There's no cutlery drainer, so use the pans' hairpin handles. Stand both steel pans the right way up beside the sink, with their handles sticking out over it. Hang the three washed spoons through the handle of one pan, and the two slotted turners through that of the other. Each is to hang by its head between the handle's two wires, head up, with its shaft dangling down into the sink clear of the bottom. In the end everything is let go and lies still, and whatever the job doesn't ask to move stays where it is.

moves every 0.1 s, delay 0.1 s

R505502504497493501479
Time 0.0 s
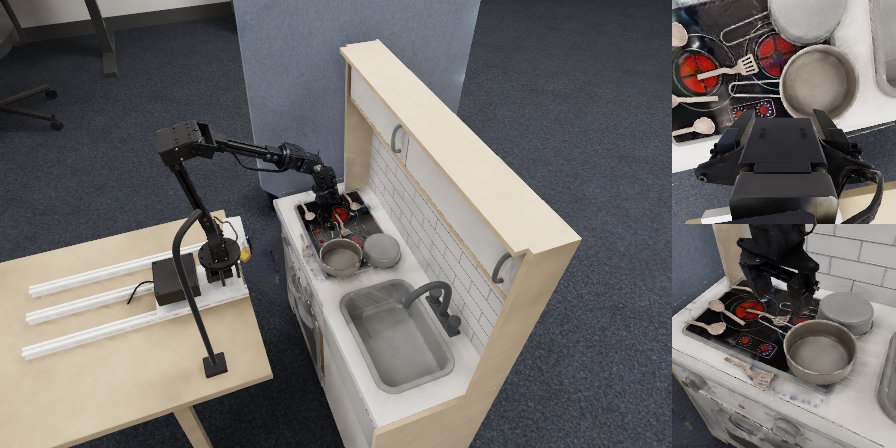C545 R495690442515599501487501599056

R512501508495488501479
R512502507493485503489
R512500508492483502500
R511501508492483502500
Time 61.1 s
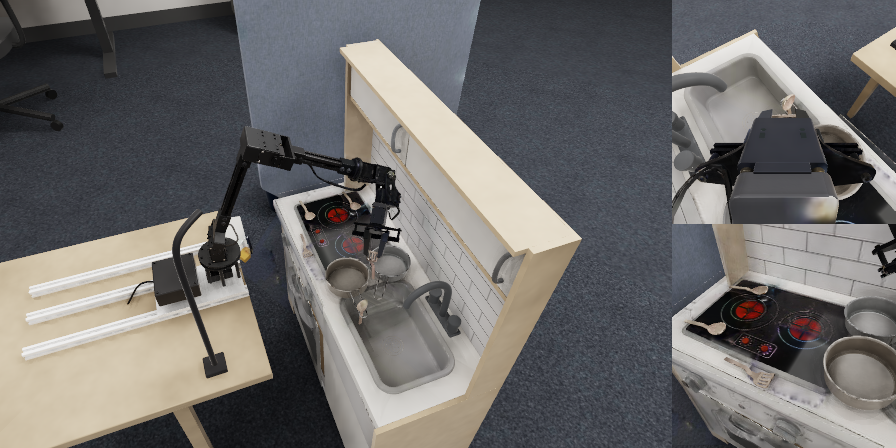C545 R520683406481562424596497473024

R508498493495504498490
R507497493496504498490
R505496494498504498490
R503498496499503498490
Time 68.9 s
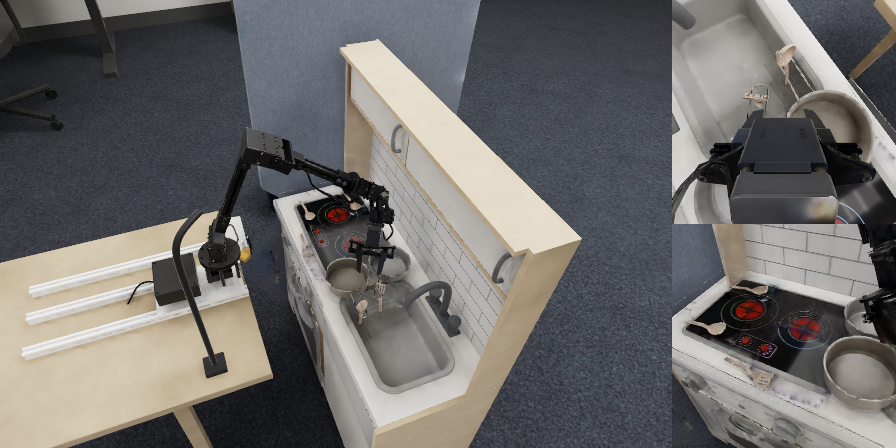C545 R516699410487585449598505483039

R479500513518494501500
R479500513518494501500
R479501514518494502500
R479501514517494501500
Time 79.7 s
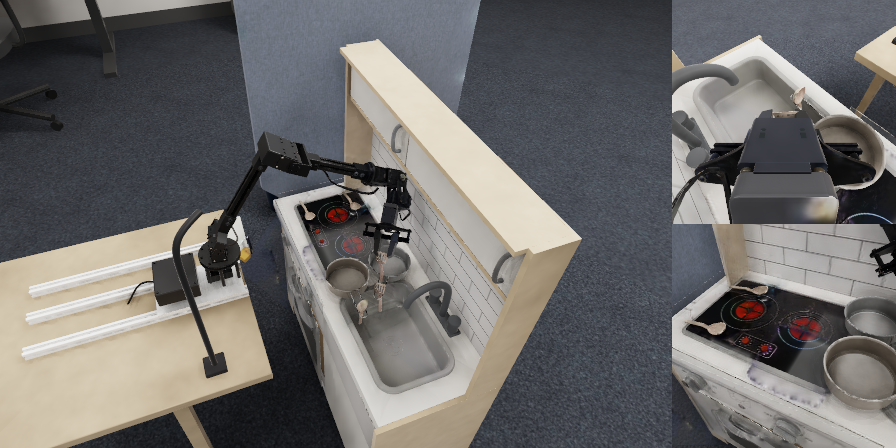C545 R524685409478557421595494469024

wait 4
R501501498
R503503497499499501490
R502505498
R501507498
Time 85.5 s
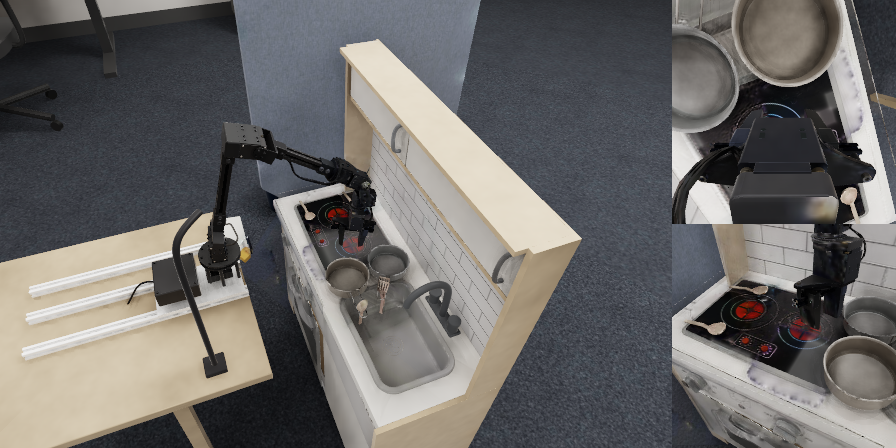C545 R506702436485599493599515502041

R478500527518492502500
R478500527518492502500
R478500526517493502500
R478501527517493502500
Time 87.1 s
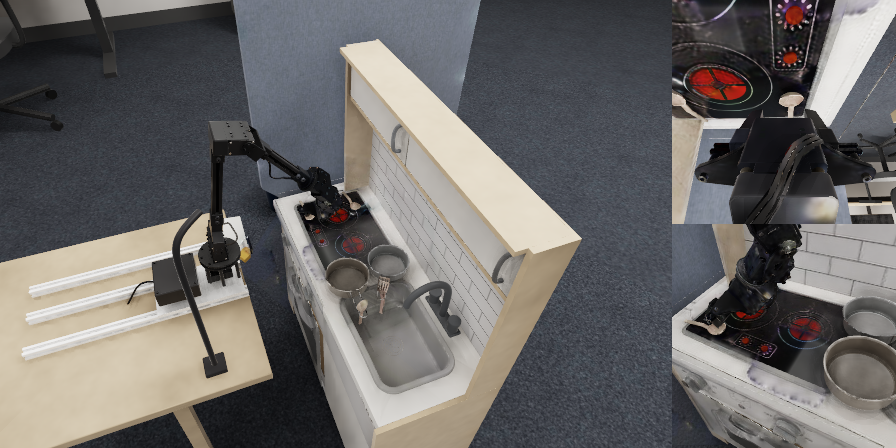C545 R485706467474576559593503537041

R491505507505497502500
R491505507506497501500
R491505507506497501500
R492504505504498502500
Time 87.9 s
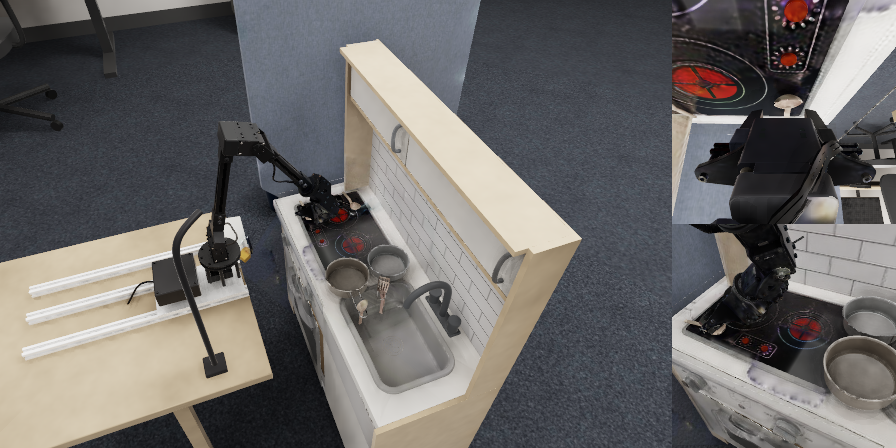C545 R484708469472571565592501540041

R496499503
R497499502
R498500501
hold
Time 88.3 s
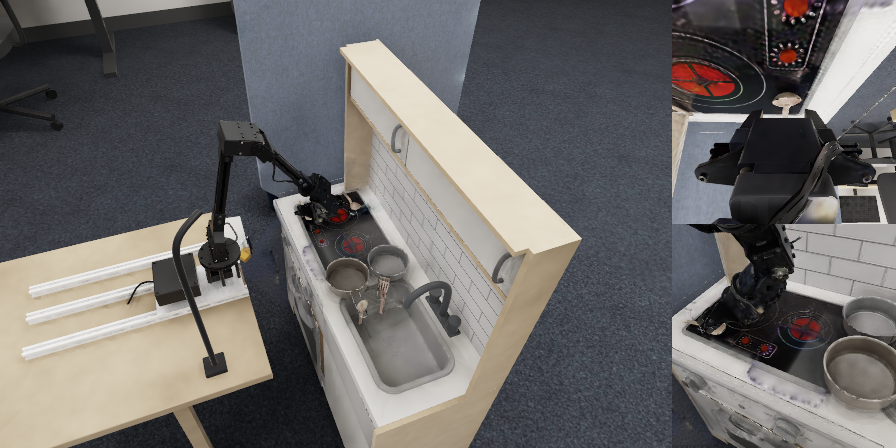C545 R483708470471570565591500541041

hold
R499504500
R500508500
R500509500499501500500
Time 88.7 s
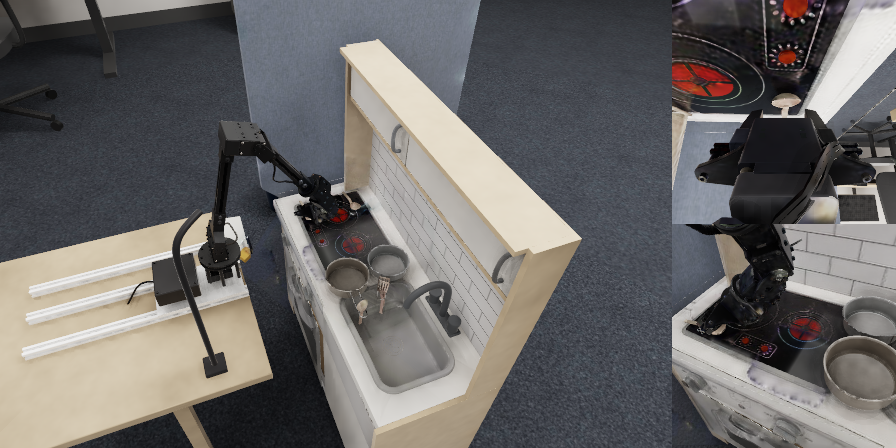C545 R482709470470570565591501542041

R500507500
R501507500
R501508501
R501508501
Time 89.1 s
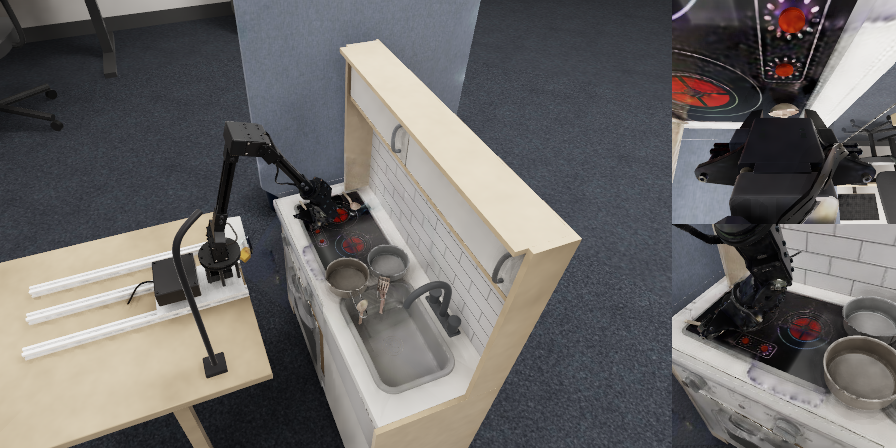C545 R482712470470570565591501541041

R501504500
hold
hold
hold
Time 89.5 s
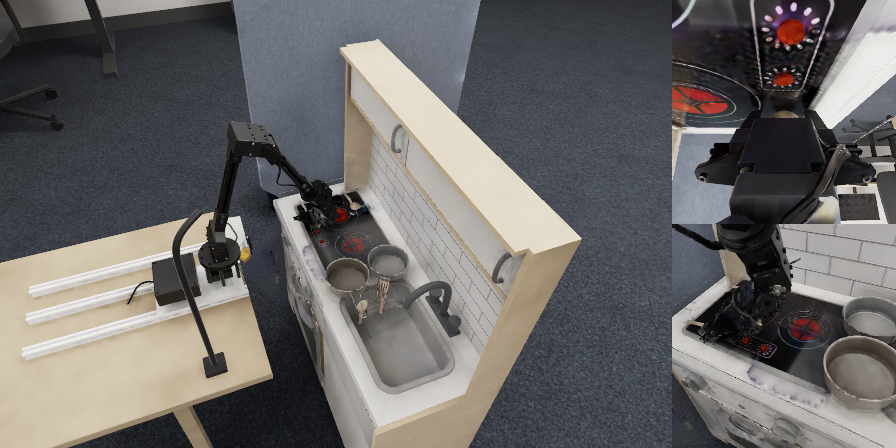C545 R482713470470570565591502541041

hold
R502500500500500498460
R501500500500500499460
R500500500500500500474
R500500500500500500475
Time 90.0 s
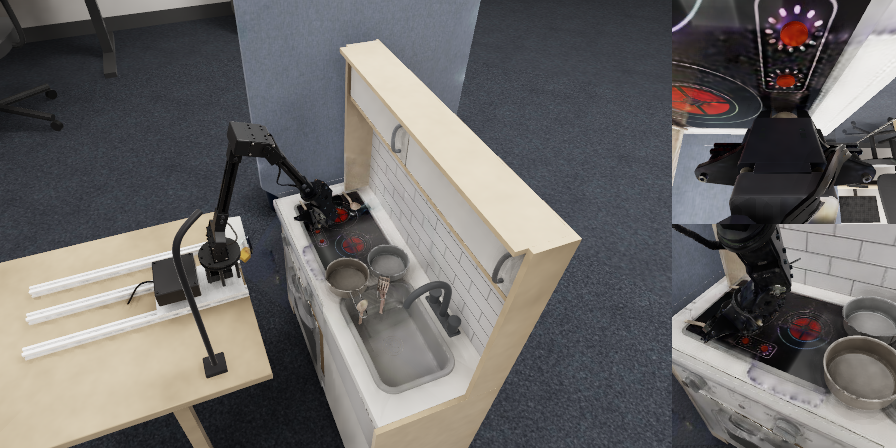C545 R482713470470570565591501541026

R500500500500500500475
R500500500500500500475
R504489493496500497490
R508478485491501495490
R513475477487502492490
R515476474485502491490
R517479470484503491490
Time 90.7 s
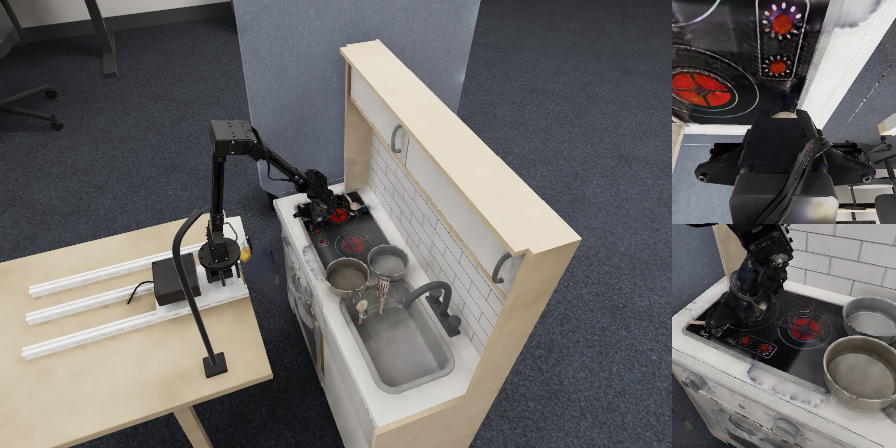C545 R483707464473581552590503543026

R518480469484502491490
R513485479490502494490
R513486479491502494490
R515485471486502493490
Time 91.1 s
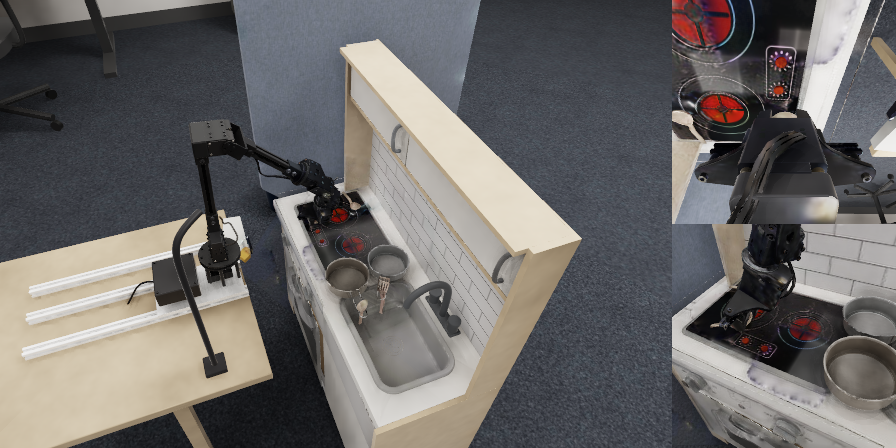C545 R488702452482593533591503542026

R515486477490503494490
R514485476490503494490
R515485469485503494490
R513486476489504494490
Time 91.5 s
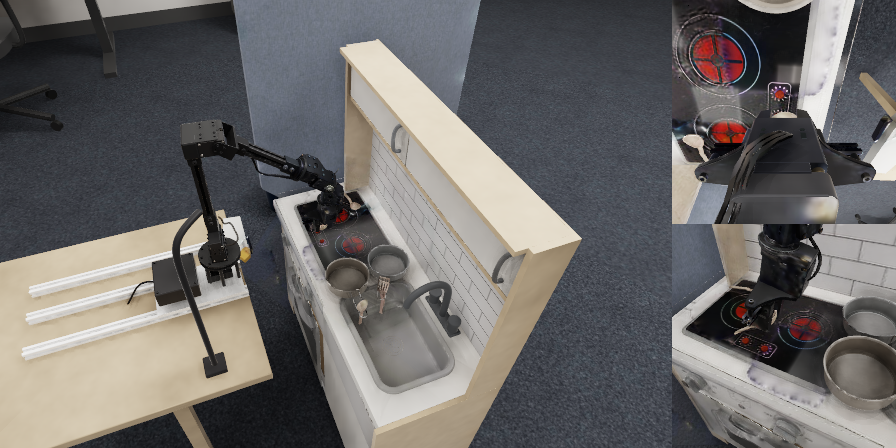C545 R493697441490598515591503540026

R513487476490503494490
R514485469486503493490
R513487475489504494490
R512487475489503495490
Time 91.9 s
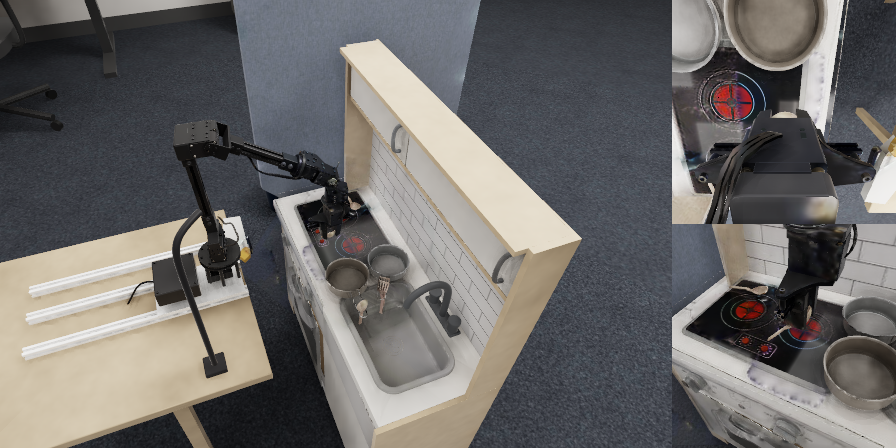C545 R497693433497600501592502539026

R514485468485503494490
R512487476489504494490
R511488476489503494490
R514486468484503493490
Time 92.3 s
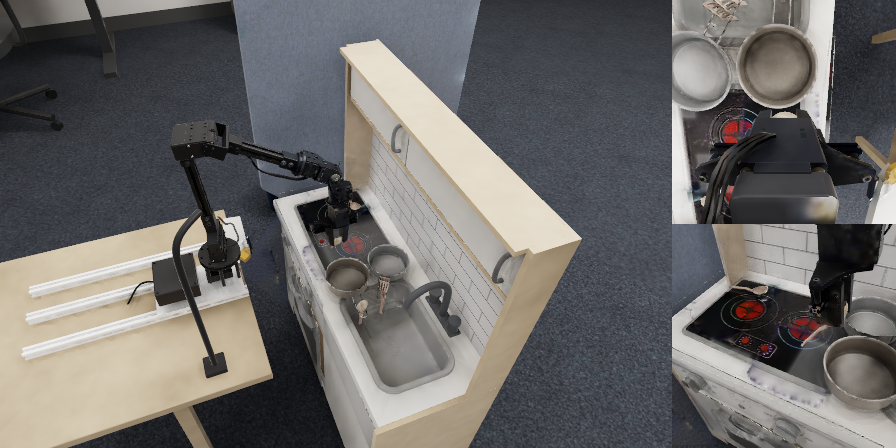C545 R501689422504598482592503538026

R511489477489504495490
R510490478489504494490
R512489470484503493490
R509492479490503496490
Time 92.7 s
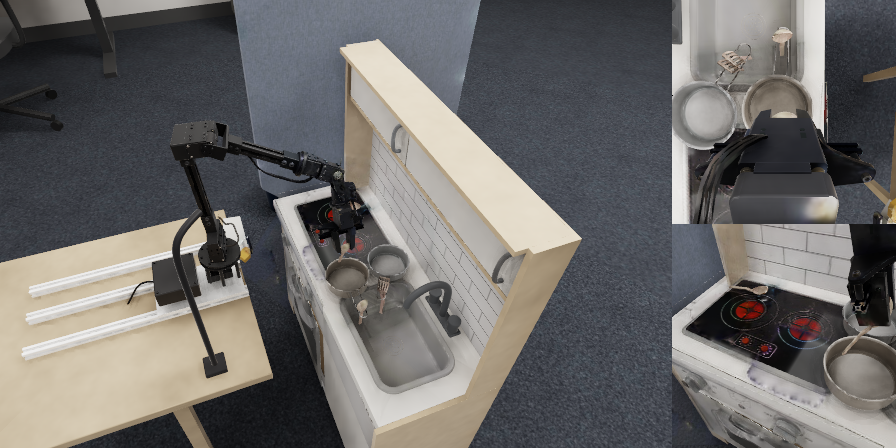C545 R505684412511592462593504536026

R509493481490503495490
R510493477486503494490
R508495481489503495490
R506501484492503496490
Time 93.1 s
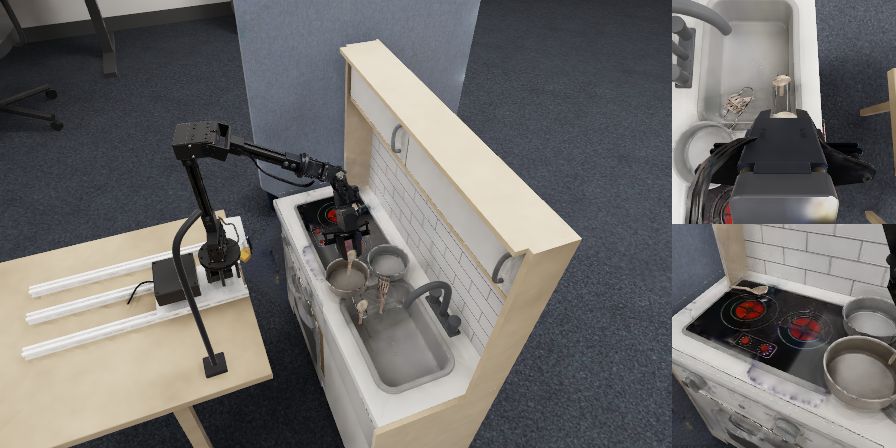C545 R508682406515585450594503534026

R506503485492502496490
R505504487492502497490
R503504488493502498490
R502504490495502499490
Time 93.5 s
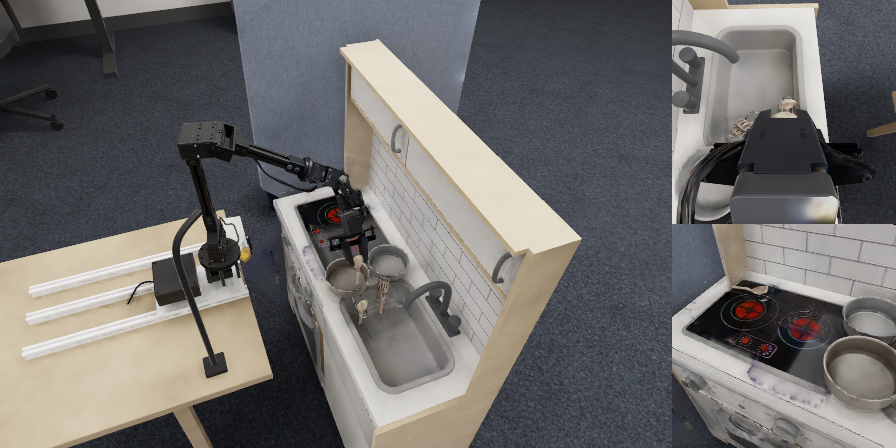C545 R511682401520578441595500532026

R501505493497502499490
R500507495
R498508495
R499506496
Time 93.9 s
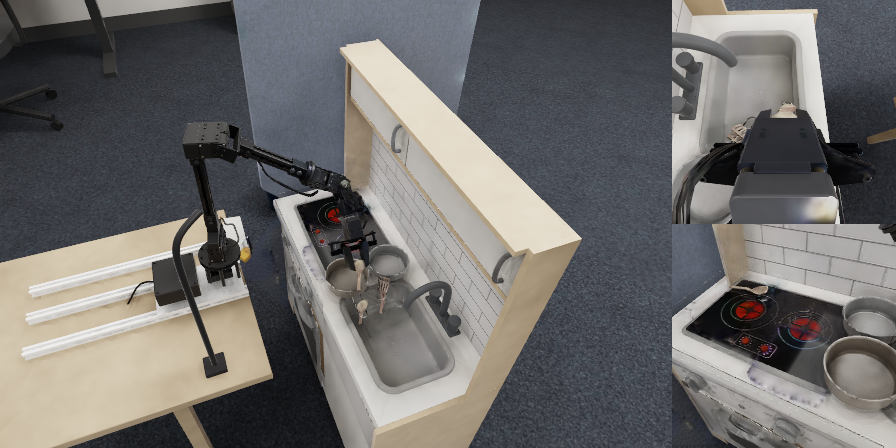C545 R512684400521576438595500532026

R500503496
R500501496
R500500496
R499500496
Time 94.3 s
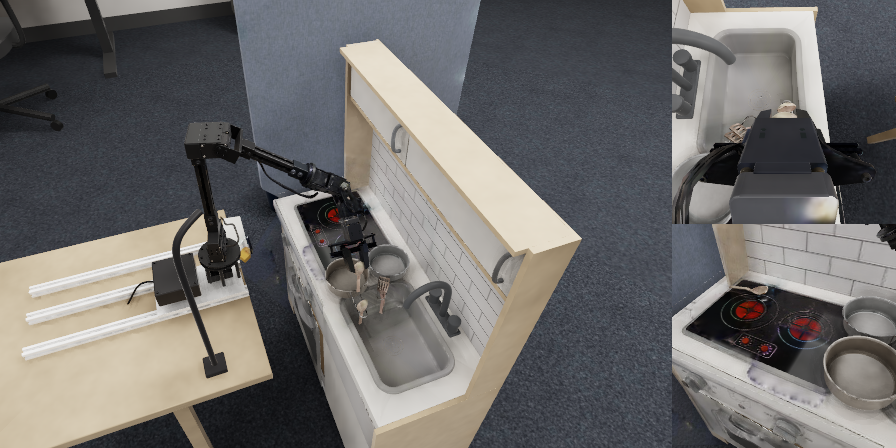C545 R512685400520576438595501532026

R500500497
R500500497
R500500498
hold
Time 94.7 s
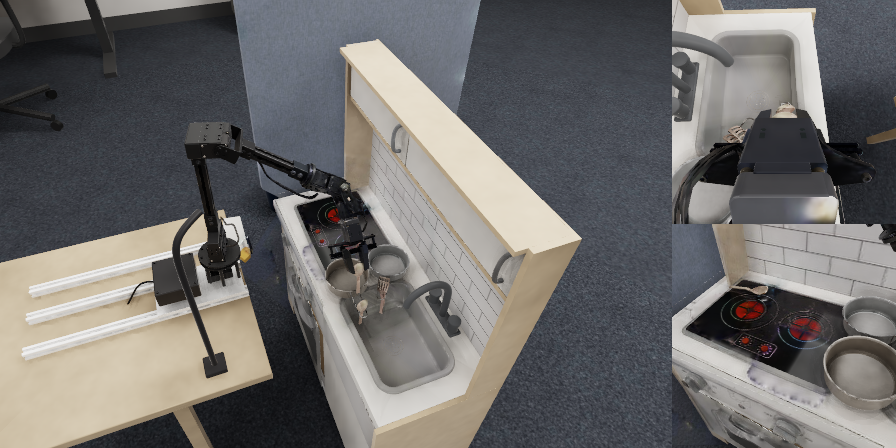C545 R512685399520576438595500531026

hold
hold
R499505499
R499511500
R500511502500499500490
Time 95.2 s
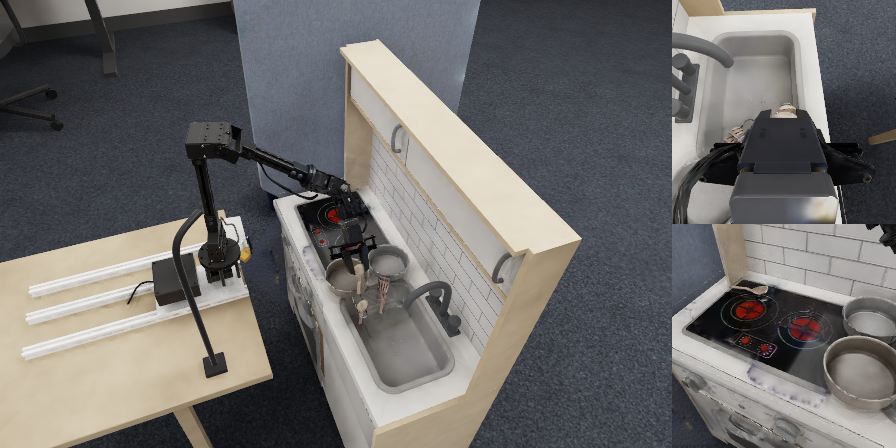C545 R512687399520575437595500530026

R501509504500498500490
R500508503
R500509502
R500512498
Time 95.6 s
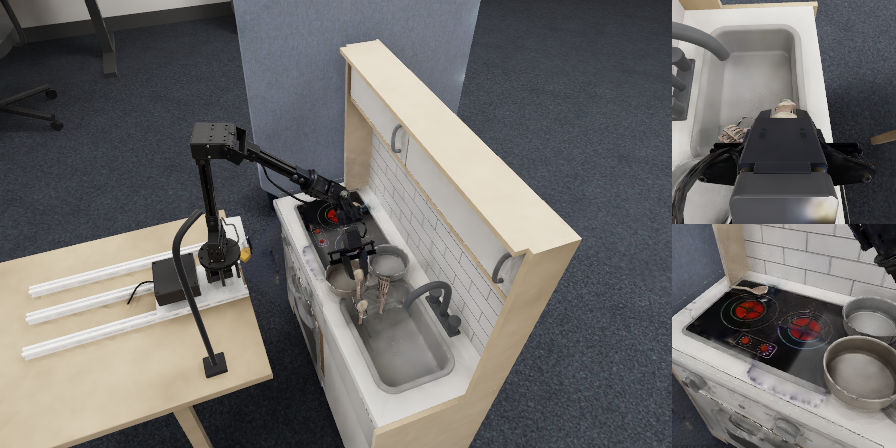C545 R512690399521575438595499531026

R500515495500500501490
R500518493
R501517491
R500511494
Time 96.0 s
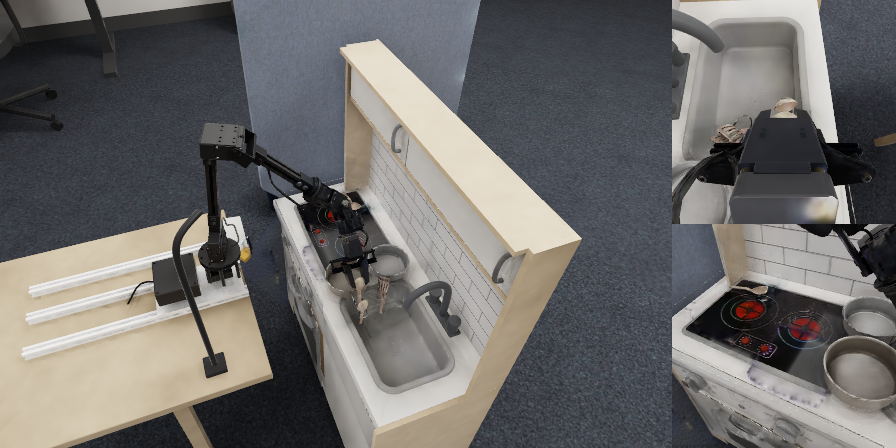C545 R512696397521575438595499532026

R500510497
R501510498
R500510497
R500507497
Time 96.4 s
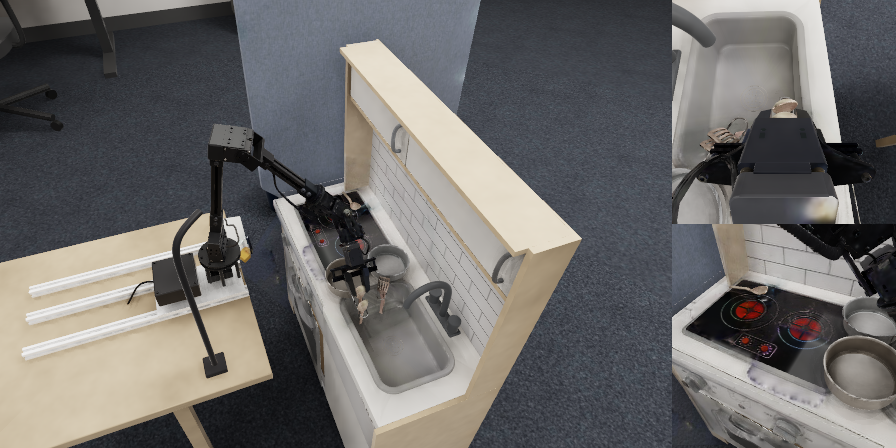C545 R513700396521575438595500532026

R500506500
R500507502
R500507503501499501490
R501507504
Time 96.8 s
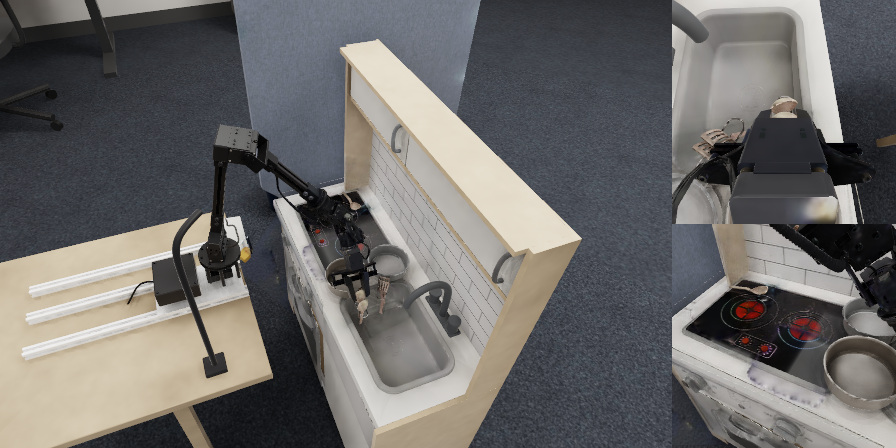C545 R513703395521575438595500531026

R500504503
R500502502
R501500502
R501500502
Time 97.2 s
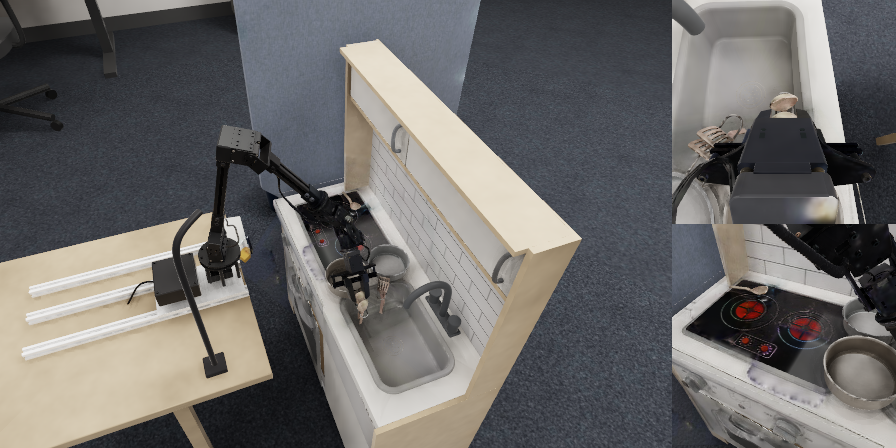C545 R513704395520576438595500531026

hold
hold
R500500501500499500517
R500500501500499500517
R500500501500499500513
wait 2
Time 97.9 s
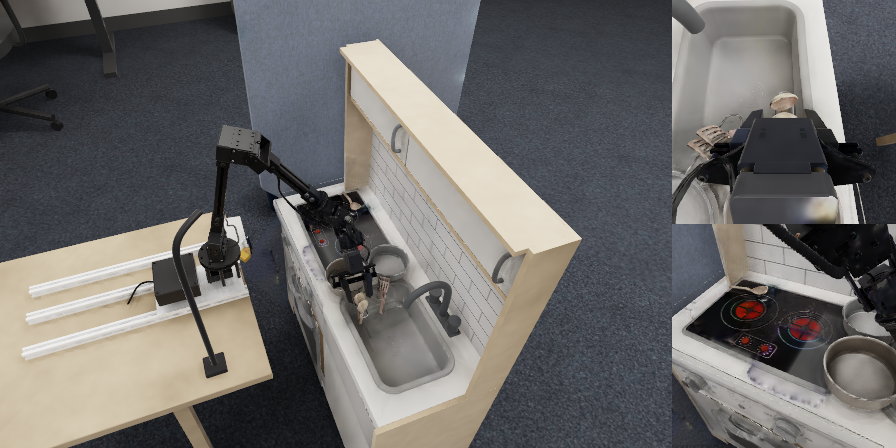C545 R513704395520576438595500531041

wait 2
R499494509504500501500
R499488517507500503500
R500487528512498504500
R501489536515498505500
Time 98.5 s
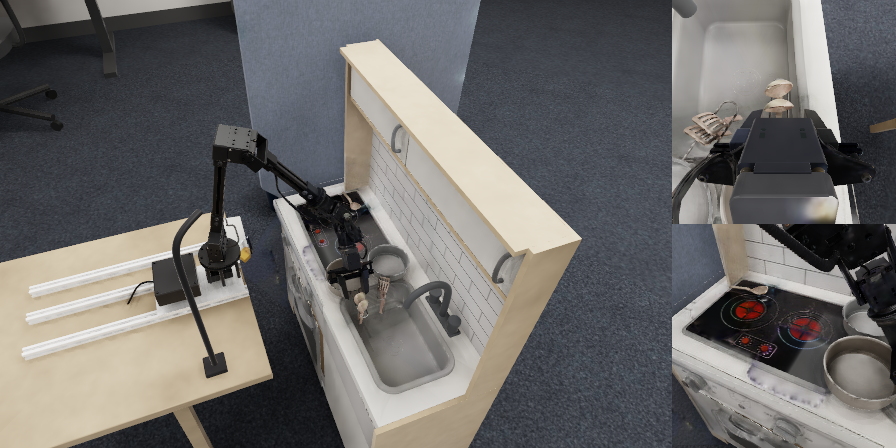C545 R510704401515583447595503531041

R504491524510498502500
R505494525509498502500
R502496533513499504500
R504496532511498503500
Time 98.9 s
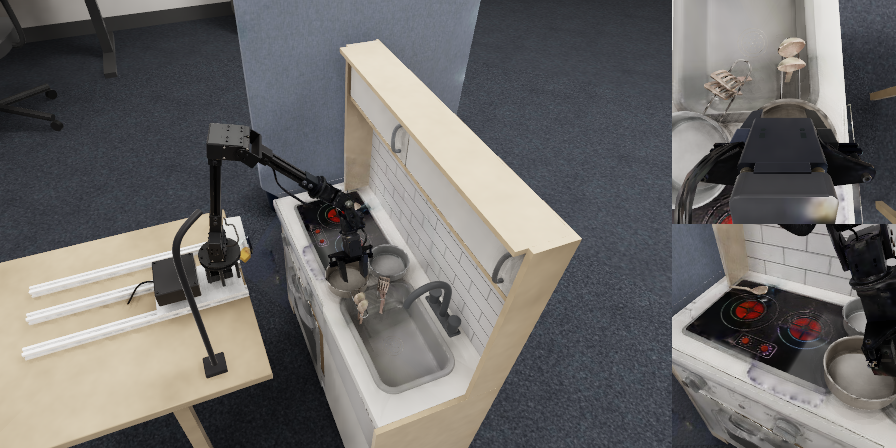C545 R510702413510592462595503532041

R503497531511498503500
R503497536513498504500
R503497533511497504500
R503499534511497504500
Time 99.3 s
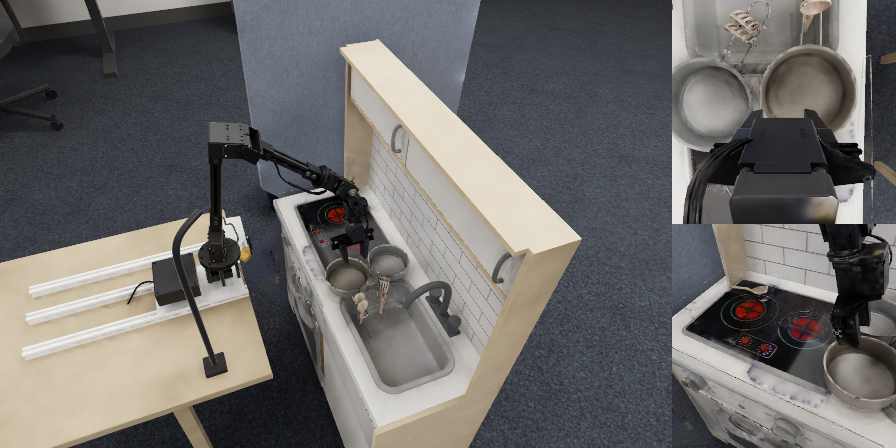C545 R511701425506597477594502534041

R502501538513497506500
R503500534512497505500
R503500533512497504500
R502500537513497505500
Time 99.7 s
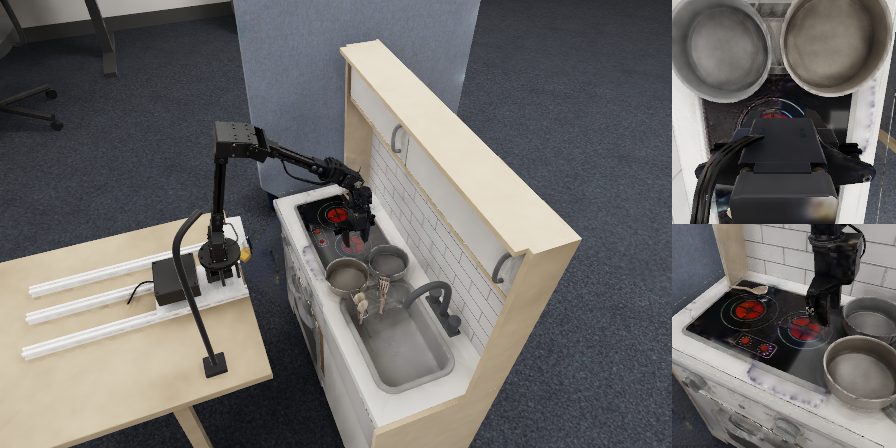C545 R512702438500600495594502535041

R502500533511497505500
R502501533512496505500
R502501537514497506500
R503500532511498504500
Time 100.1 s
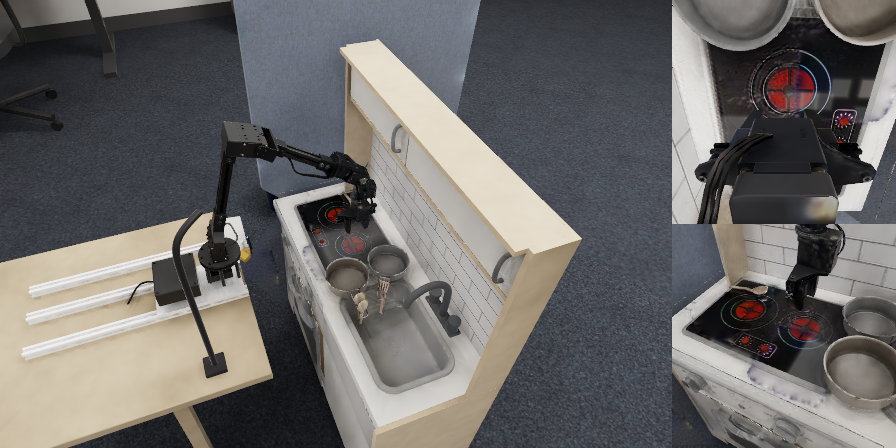C545 R512703451492599512593503537041

R502501533512497505500
R501501538515496506500
R501502529511496504500
R500502526511496504500
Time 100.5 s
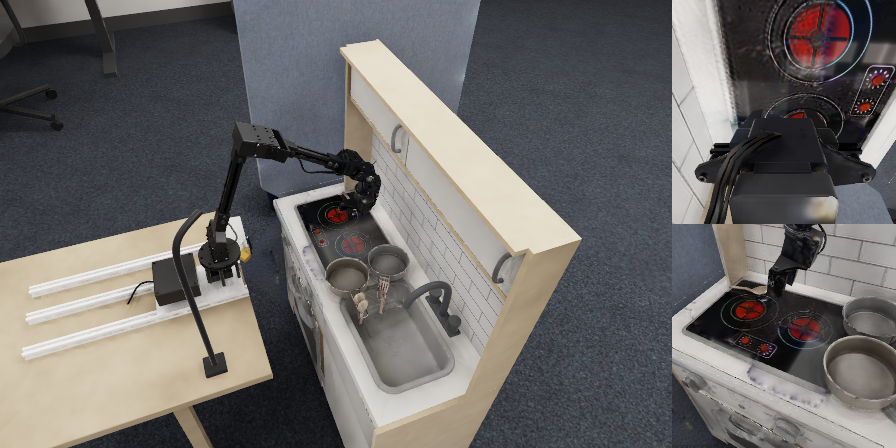C545 R512704464485595528591502541041

R500502526512497505500
R501502524510498504500
R500501518507498503500
R500502514507497502500
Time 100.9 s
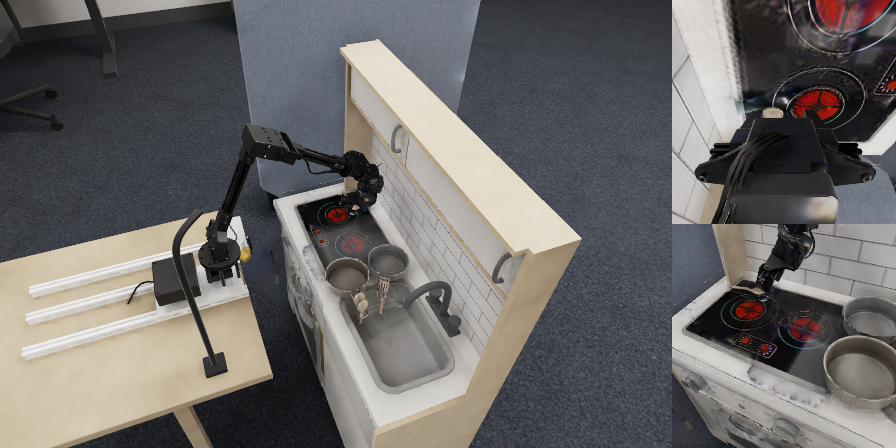C545 R512706472479589540591503542041

R501503513508497502500
R500504512506498502500
R500503510505499502500
R500501510505498501500
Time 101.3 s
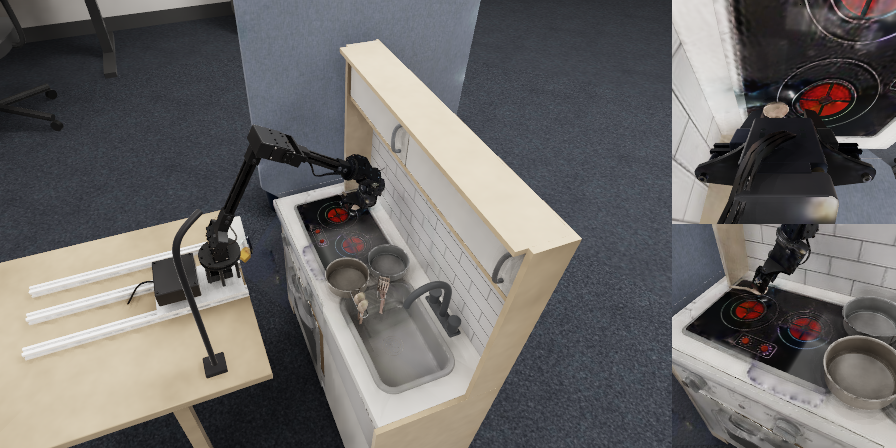C545 R512708475476586546590502543041

R500501510506498501500
R500501511506498502500
R500501509504498501500
R501499506503498500500
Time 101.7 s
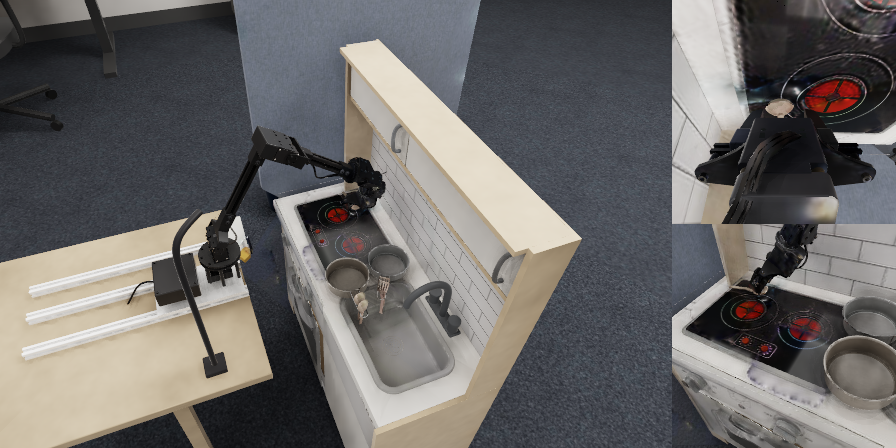C545 R512709478474582550590502544041

R501498505
R500497504
R500497504
R501498504
R501498504
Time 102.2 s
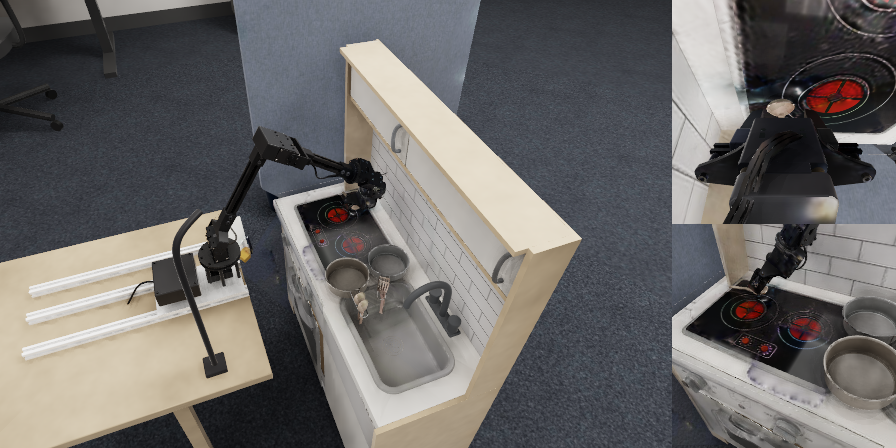C545 R512709478474582551590501544041

R500498503
hold
hold
hold
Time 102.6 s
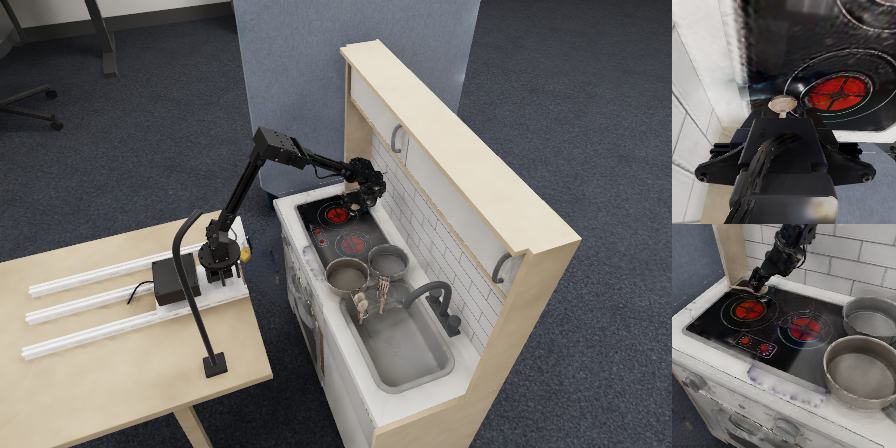C545 R512709479473582551589501545041

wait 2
R500505500
R499509499
R499510499499501500500
R499509499
R499506499
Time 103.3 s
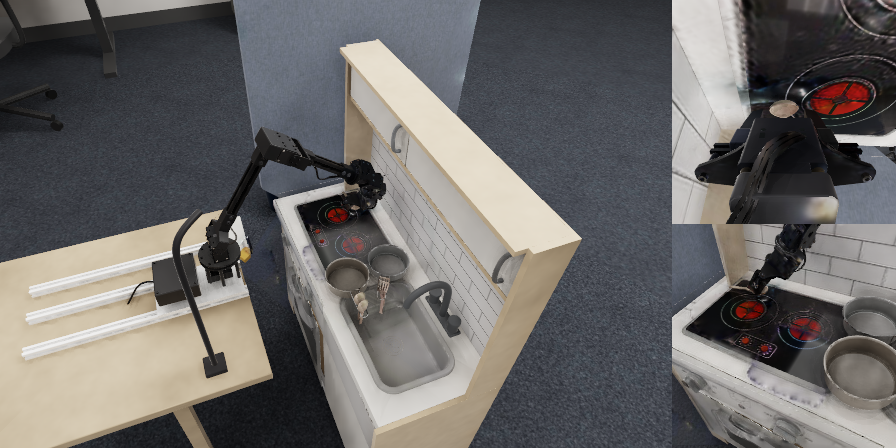C545 R513711479474581552589500545041

R499506500
R500508500
R500509500
R499506500
